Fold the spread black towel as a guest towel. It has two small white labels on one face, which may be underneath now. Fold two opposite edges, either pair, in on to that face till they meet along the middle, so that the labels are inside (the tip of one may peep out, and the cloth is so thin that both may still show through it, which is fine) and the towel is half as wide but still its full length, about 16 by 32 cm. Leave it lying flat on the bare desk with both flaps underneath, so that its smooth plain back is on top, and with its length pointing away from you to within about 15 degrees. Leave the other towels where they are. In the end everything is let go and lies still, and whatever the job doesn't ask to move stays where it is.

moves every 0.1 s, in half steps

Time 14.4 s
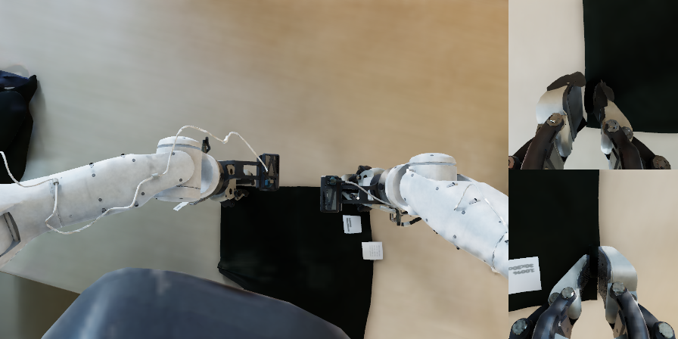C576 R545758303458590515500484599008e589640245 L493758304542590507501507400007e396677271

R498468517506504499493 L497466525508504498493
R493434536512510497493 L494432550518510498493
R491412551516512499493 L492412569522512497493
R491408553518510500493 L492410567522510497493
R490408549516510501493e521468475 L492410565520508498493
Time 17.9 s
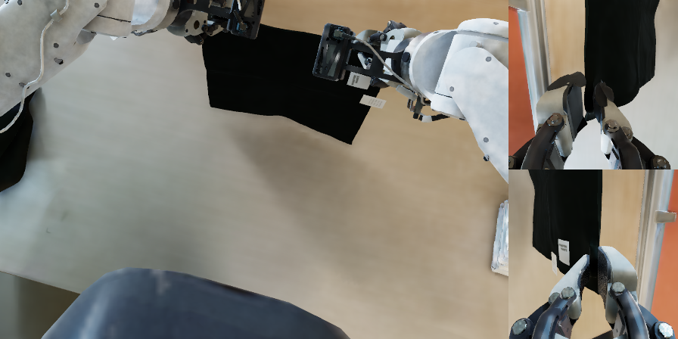C576 R539676342469580551520453586008e591613238 L487675355551580532480547414007e394643287

hold
hold
hold
hold
hold
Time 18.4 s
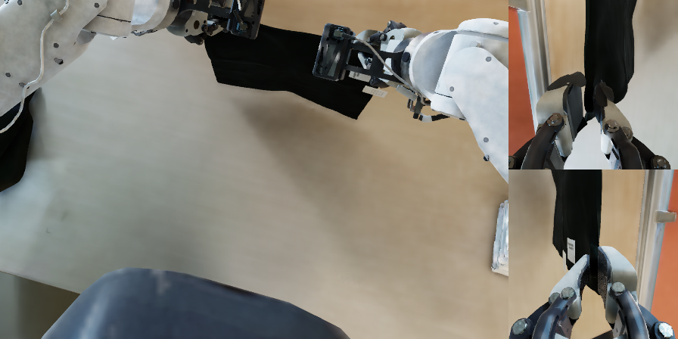C576 R539676342469580551520453586008e591613238 L487675355551580532480547414007e394643287

hold
hold
hold
hold
hold
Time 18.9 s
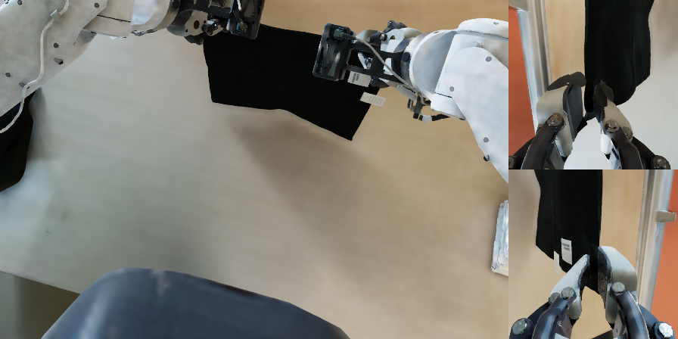C576 R539676342469580551520453586008e591613238 L487675355551580532480547414007e394643287

hold
hold
hold
hold
hold
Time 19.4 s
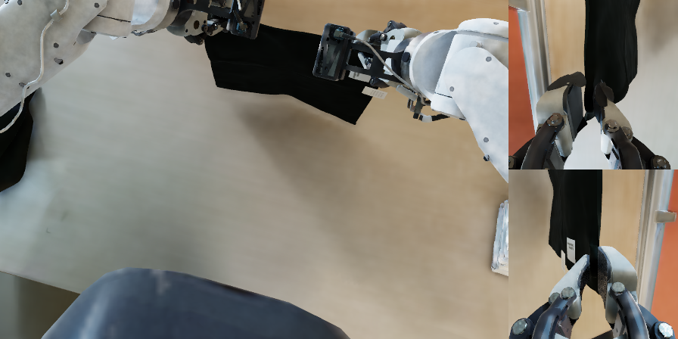C576 R539676342469580551520453586008e591613238 L487675355551580532480547414007e394643287

hold
hold
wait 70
R492512473492500502493 L494512473492500502494
R486524446484500503493 L488524445485500505494
R483530430480500504493 L484530434481502506494
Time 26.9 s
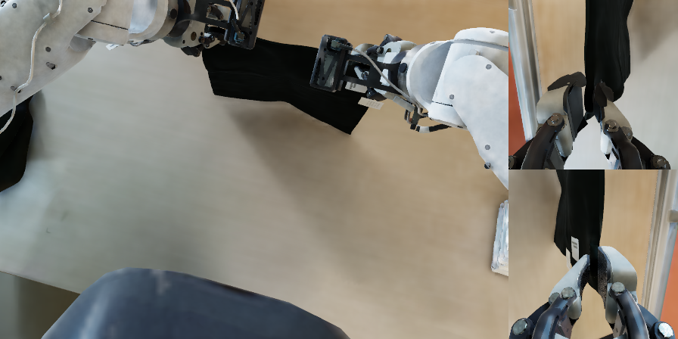C576 R537679335468583546522459589008e592613237 L485678348550583526480541411006e391643286

R488520453486500503493 L490522455486502503494
R488524455488500503493 L489528457489500504494
R486532446485500505493 L488538445485500505494e477492489
R484542436481498506493e518520488 L484546436483502506494e475492487
R489528459488500503493e513518493 L489528459490502502494
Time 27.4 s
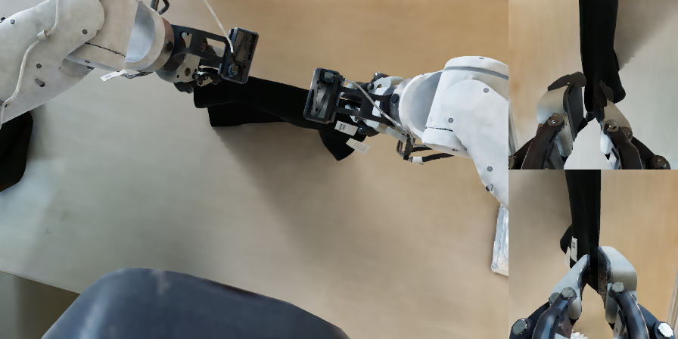C576 R535686323465587535523472593008e595614234 L482686336547587515478528407006e387642284

R487534460488500503494 L490530463490500502494
R486540452486500503494 L488546453486500503494
R486552444484498503494 L485556442485500505494
R490538461490498502494 L491538459489500504494
R490540461491500504494 L492540461490502502494
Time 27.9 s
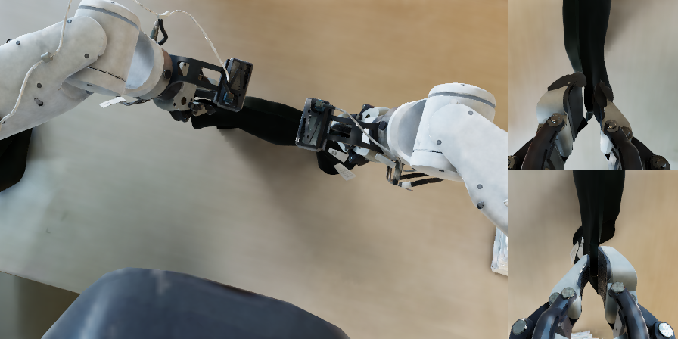C576 R532695313463589526523481596008e597618233 L480695326545589507478519404006e383644281

R488548455487500505494 L491548457488500503494
R486560446484500503494 L488560445484500503494
R490540463490500502494e508526498 L494540462490502502494
R490540461488500503494e510528498 L492542463490500502494
R487548458488500503494 L491548457488500503494
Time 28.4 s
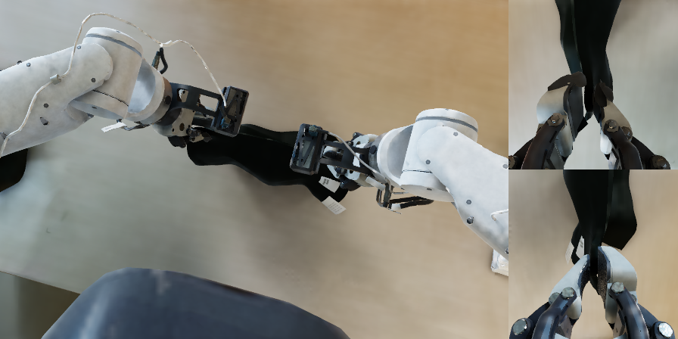C576 R530706303461591518524491597008e599623232 L477706316543590499478509403006e381647279

R485558448486498503494 L489560447484500503494
R490540461490498502494 L492540463490500502495
R490538463491500504494 L492540461490502502495
R488546455489500504494 L490546455488502503495
R488558443484500503494 L488558443484500503495
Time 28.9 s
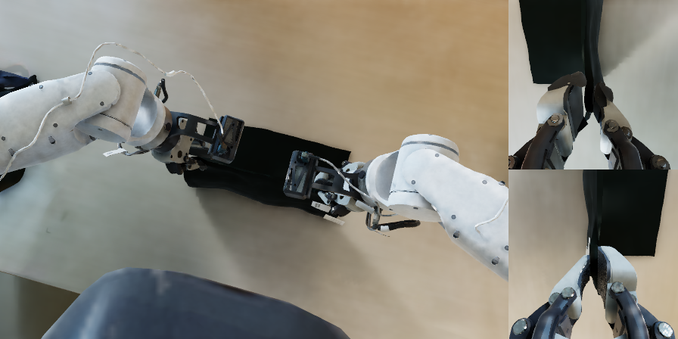C576 R527718292459591509524501597007e600628232 L475718306541591489477499403006e379651276

R490540461488500503494 L494538460490500502495
R490538461490500502494e504528499 L492538461490500502495
R486546454488500503494e503534497 L490546455488500503495
R484556444485498505494 L488558443484500503495
R488536462491498504494 L492540461490500502495
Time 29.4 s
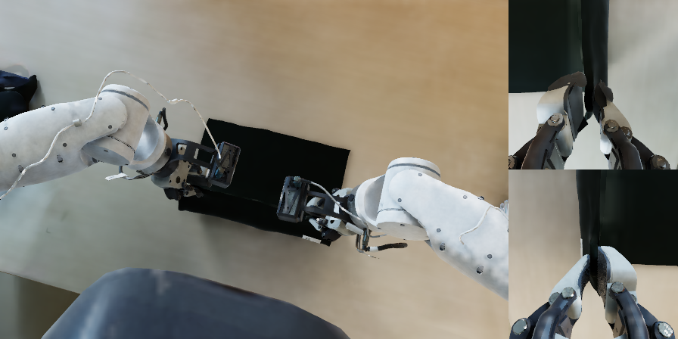C576 R525729282457590499523512597007e600634232 L472729296539590481478489403006e378655274

R490538461490500502494 L492538461490500502495
R488546455488500503494 L492546453488500503495
R486556444486500503494 L488556443484502503495
R490538461490500502494 L494538460490500502495
R490538461490500502494 L494538462490500502495
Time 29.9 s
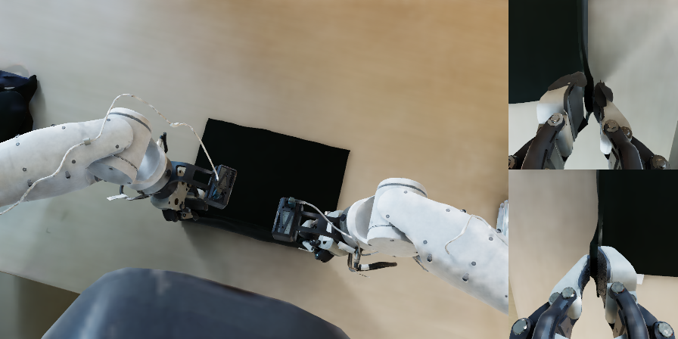C576 R522739273455589492523520595007e600639233 L470739286537589473478480404006e378658272

R488546453488498503494 L492546455488500503495
R489554447486498503494 L488554445486500503495
R495546458490500500494e498534498 L487544458491500504500
R497552458489500498494e498536498 L486552452489502504500
R500554469491502498494 L485562450489502504500
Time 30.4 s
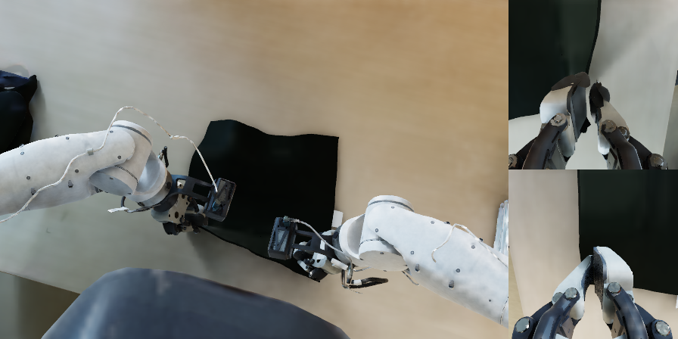C576 R520749263454587485523529593000e599646233 L470743278538586467477474406000e378660271

R490528473493500504500 L481570457490502508500
R491522479 L485572470493500508500
R500500500500500500500 L500500500500500500500
R500500500 L500500500500500500500
L504508501
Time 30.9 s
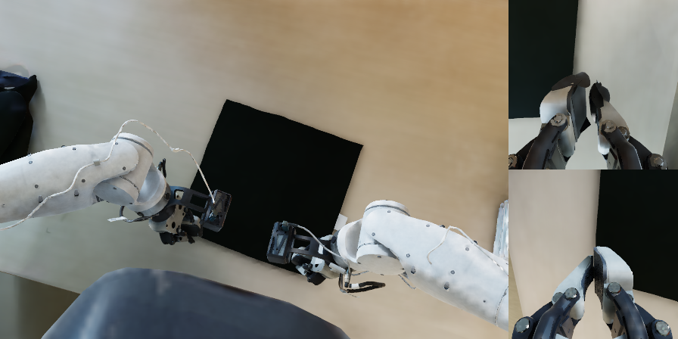C576 R520751261453587483523530593000e599648233 L467751275534587465478471407000e378663270

R497502495 L502512491
R497500497 L503502495
R497500497 L503500497
R497500497 L503500497
R497500497
hold
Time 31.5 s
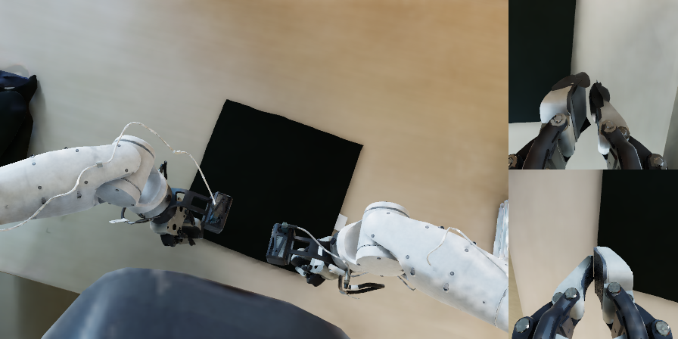C576 R520752261453587483522530593000e598648233 L467752274534587464479470407000e379664270

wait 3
R510494528504500499540 L503496497502500500540
R522490557509500496540 L505494497504502499540
R531488577515502493536 L507492496503502497536
R517490550509500496517 L504494499504500499517
R514490548509500496505 L510494498504500499505
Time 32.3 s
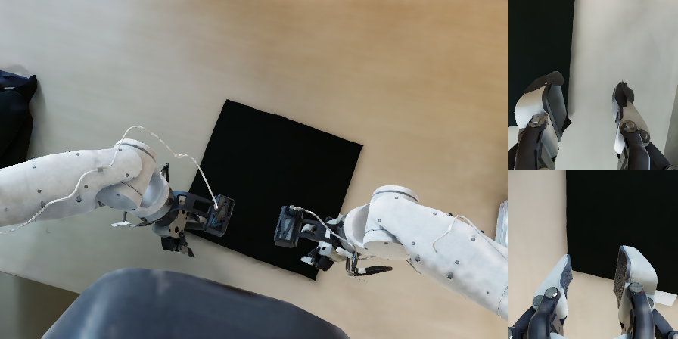C576 R524750271456589489523523594044e598646234 L468751273535587466478472407044e379664270

R518490564513500495500 L517494494505502497500
R524488581515502493500e493504508 L521492493505504497500
R513492550509502496500e497508503 L515494495
R511494549509502496500 L520494496505502497500
R513496561511502496500 L525496495507502496500
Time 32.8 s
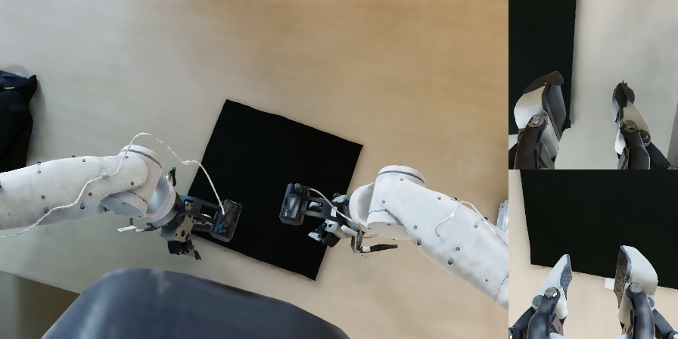C576 R528749285460592498525513596044e596646236 L472750272536588469476477406044e380665270

R517494578515502495500 L532494487507502494500
R511494551509502496500 L521494493
R505496552511502496500 L530496487505504495500
R502498567515504493500 L545496482509504494500
R501496582517506492500 L555496472509504492500
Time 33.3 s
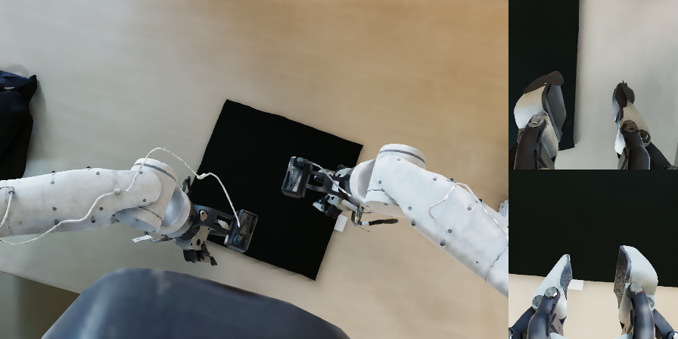C576 R531748300465593510528501596044e593647241 L481749270540588474473484405044e383668270

R492498575517504492500e478520519 L558498467510504492500
R487500572517504492500e476524520 L564498464510506492500
R480500568515506495500 L569496459509506492500
R486500542509504496500 L540498475505504495500
R489500545509502496500 L538498476505504495500
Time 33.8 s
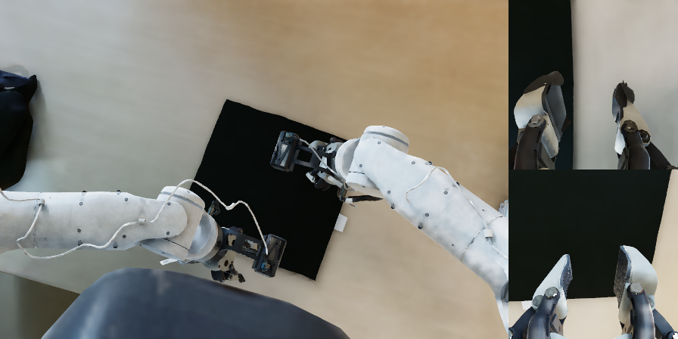C576 R528749315471593522531488594044e586650246 L495749263544587480469494405044e391674271

R491502563511502496500 L548500477509504494500
R486500577513504495500 L562498466509504492500e541536491
R497506572507504496500 L543506489503502497500e533528493
R505512560 L526512509
R513514552 L516514525
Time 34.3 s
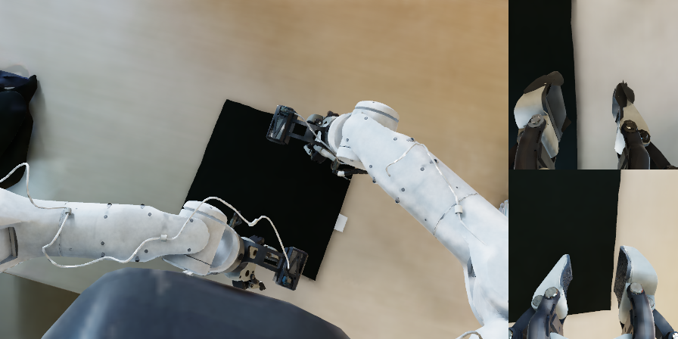C576 R528751331474592528532481593044e577653252 L505751260547587482467498406044e398679270

R508510537e475520509 L512508518502500500500
R505514522e482522504 L508512517
R501520512 L505518515
R500520508 L503520514
R502516508 L502518510
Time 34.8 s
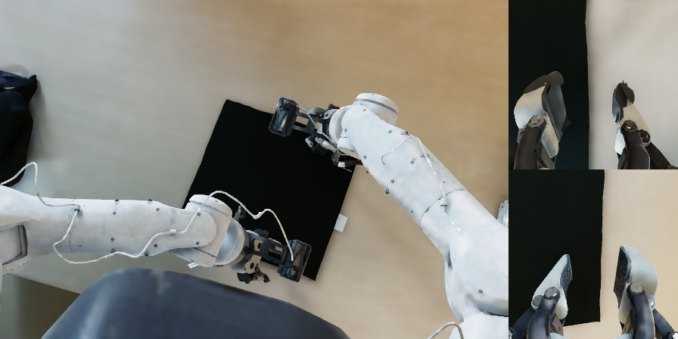C576 R529755335474592529533481593044e572658254 L507754263547586483467499405044e401680270

R501514506 L502516508
R501514504 L501514506
R501514504 L501514504
R503514505 L499514504
R503510503 L498510502
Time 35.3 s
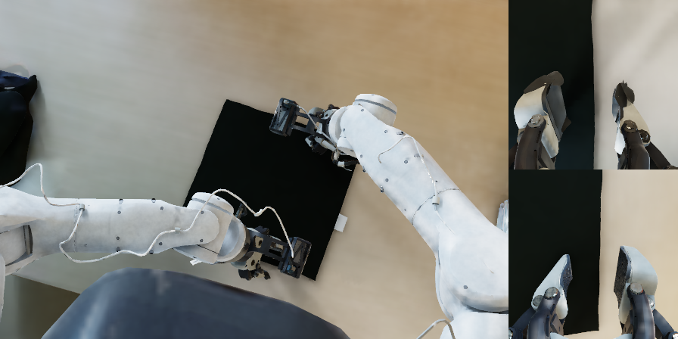C576 R529758336474592529533481593044e570659254 L507758265547587483467499405044e402680270

R500504502 L500504502
hold
hold
hold
hold
R502502502502500500460 L497504503502502500460
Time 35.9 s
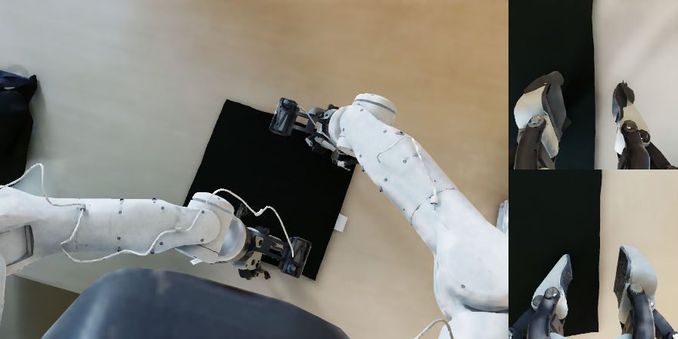C576 R529758337474592529533480592039e569660254 L508758265547587483467499406038e402680270

R505504503504502499460 L493510506502502500460
R504502501502502500468 L493508506502500500468
R502500498500500500488 L495504505500500500488
R500500500500500500492 L496502501500500500492
R500500500500500500492 L497502503500500500492
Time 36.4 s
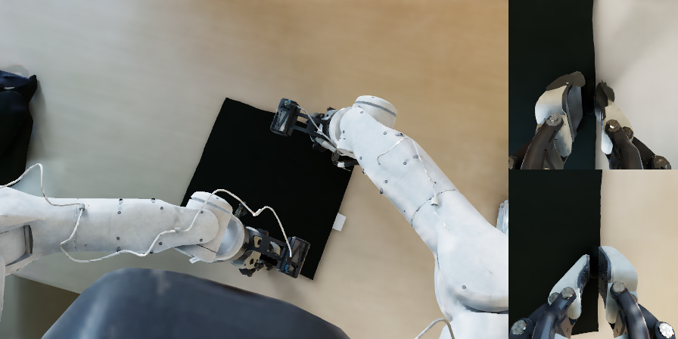C576 R530759337474592530533479592009e570660254 L507759265548586483466500406008e402680270

R500500500500500500492 L497502503500500502492
hold
hold
hold
hold
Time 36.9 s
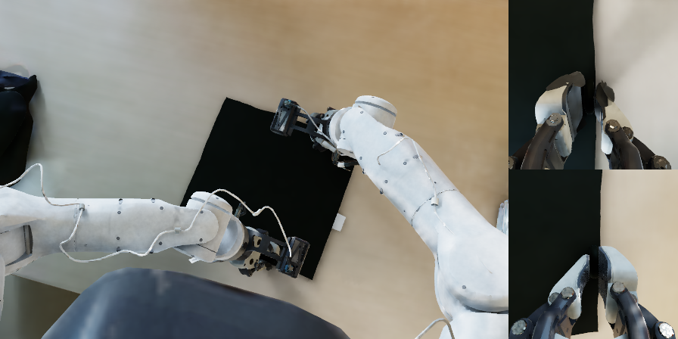C576 R530759337474592530533479592009e570659254 L507759265547586483466500406008e401680270

R501470496 L502470498
R501440494500498500492 L505438493500498500492
R501414494500496500492 L512410491502496498492
R501404494498496500492 L514402491501496496492
R498394492 L518392488501496496492
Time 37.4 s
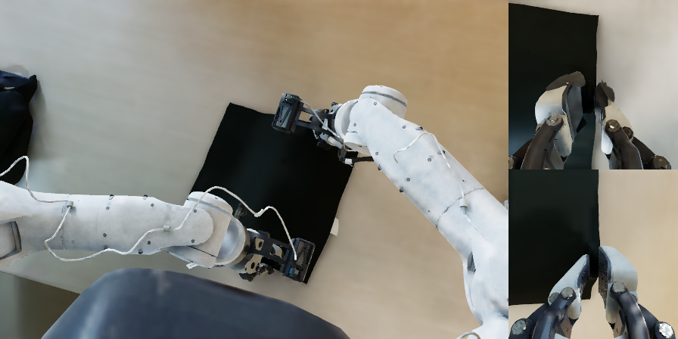C576 R530743334474593527531481593009e578651252 L507743263546587484469499405008e400677273

R496386493500496502492e541458481 L520388488
R496384493500494502492e537462482 L520382490501498496492
R495382497 L519382492e514484519
R498382498500498502492 L515380495501498496492e517478523
R498382500 L513380495
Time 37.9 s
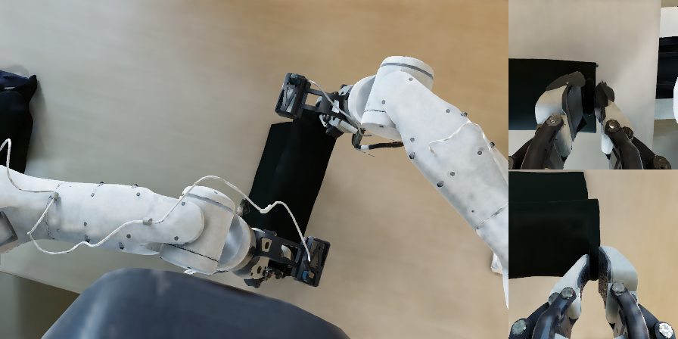C576 R530716331473593525529483594009e585641249 L510716261547587485472498404008e402673277

R498426502 L510426500
R499470504e505498495 L509470502
Re502510498 L502494498
L502496498
L503496497
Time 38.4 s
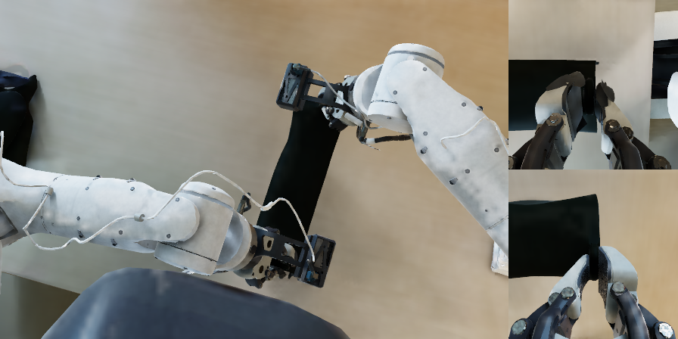C576 R530710331473593526528482594009e586638248 L510710261548587486472500404008e404670279

L502496498
hold
hold
hold
hold
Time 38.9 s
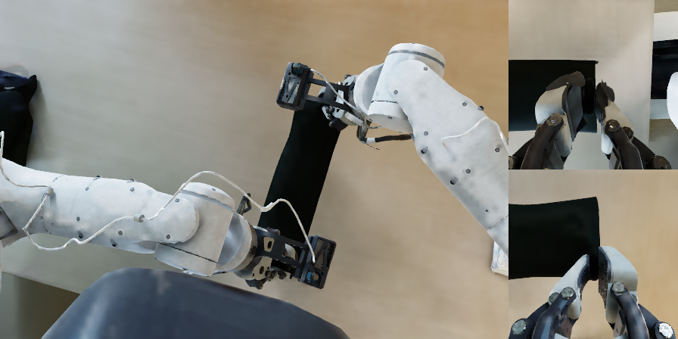C576 R530709332473593526528482594009e586638248 L511709261548586485472500404008e404670279

hold
hold
hold
hold
hold
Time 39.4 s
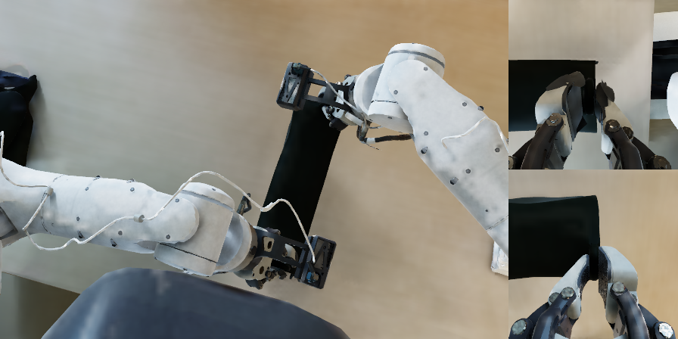C576 R530709332473593526528482594009e586638248 L511709260548586485472500404008e404670279

hold
hold
hold
hold
hold
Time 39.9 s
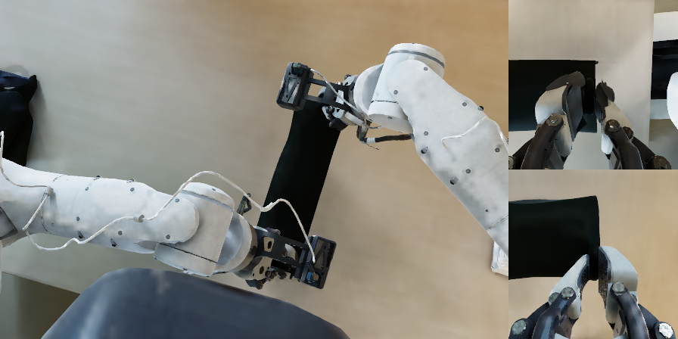C576 R530709332473593526528482594009e586638248 L511709260548586486472500404008e403670279

hold
hold
hold
R475516507 L477518507
R452534514 L452534514
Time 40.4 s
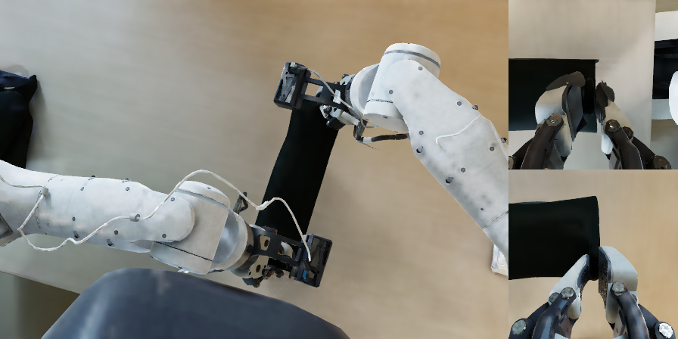C576 R527711333473593526529482594009e584639249 L508711262549586486472501404008e400670279

R449534511 L452536514
R452536512 L451536511e446482485
R448540517 L445540512e439480481
R451536511 L448538513
R453534512 L449536509
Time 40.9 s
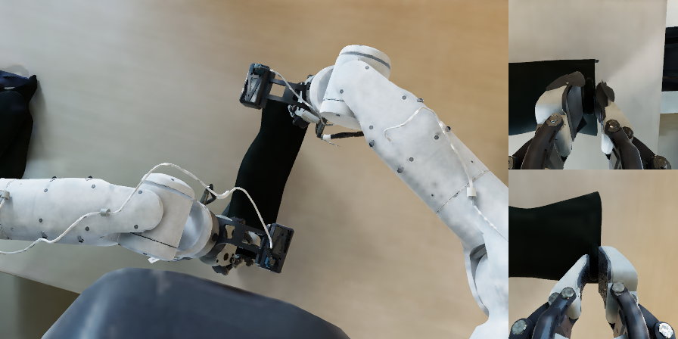C576 R514719336472593526528482594009e574644256 L496719266549586486472501404008e386666273

R447536518 L443538510
R452534512e455530518 L449536509
R452534512e454532514 L449536509
R446536516 L443540512
R447532511 L447538511
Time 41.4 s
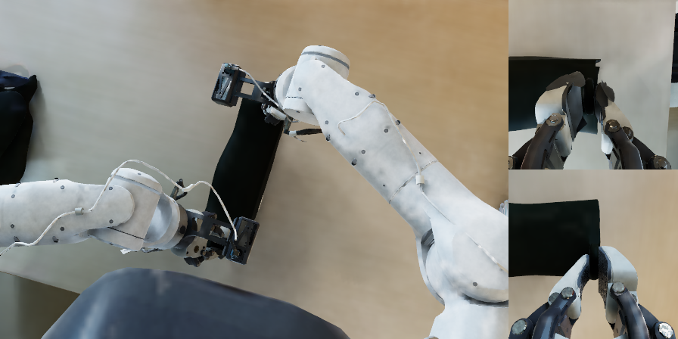C576 R502727340472593526528482594009e563650260 L483727270549586486471501404008e376663267

R465540510 L464544506
R479552509 L476554501
R515544495 L508546490
R548528484 L541530481
R570524481 L564524474
